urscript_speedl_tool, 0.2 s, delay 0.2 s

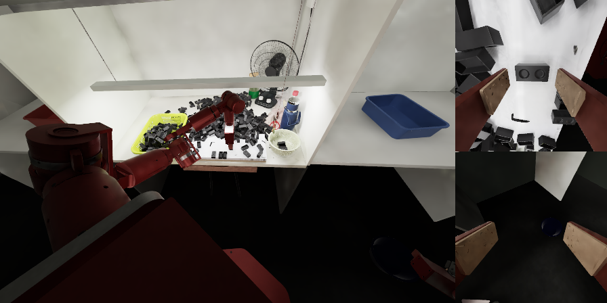R 655 689 62, 49 65 58, 76 0 -65, 74. L -21 628 613, 0 100 0, -5 0 -100, 54. Base. Head 42 50. Camera 663, -5 75 66, 100 6 0

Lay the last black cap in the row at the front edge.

speedl(in_tool([0.000, 0.000, 0.000, 0.00, 0.00, 0.00]), a=5) # right
rq_move(0) # right
speedl(in_tool([-0.014, -0.006, 0.058, 0.00, -0.01, -0.01]), a=5) # left
rq_move(77) # left
set_base([0.000, 0.000, 0.00])
set_head([0.00, 0.00])
